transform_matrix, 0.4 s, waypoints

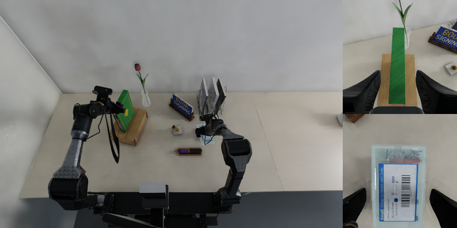R 387 -264 27, 24 4 -97, 14 -99 0, 98. L 403 234 324, 65 -20 -73, -29 -96 1, 55. Camera -100 -24 1043, 53 -2 -85, -2 -100 1
right matrix: 0.962 0.136 0.238 0.387 0.132 -0.991 0.035 -0.264 0.241 -0.003 -0.971 0.027; gripper: 0.098
left matrix: 0.701 -0.291 0.651 0.403 -0.207 -0.957 -0.204 0.234 0.682 0.009 -0.731 0.324; gripper: 0.055

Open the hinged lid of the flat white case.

right matrix: 0.956 0.146 0.255 0.391 0.142 -0.989 0.037 -0.264 0.258 0.001 -0.966 0.024; gripper: 0.100
left matrix: 0.701 -0.291 0.651 0.404 -0.206 -0.957 -0.205 0.234 0.683 0.010 -0.731 0.324; gripper: 0.056
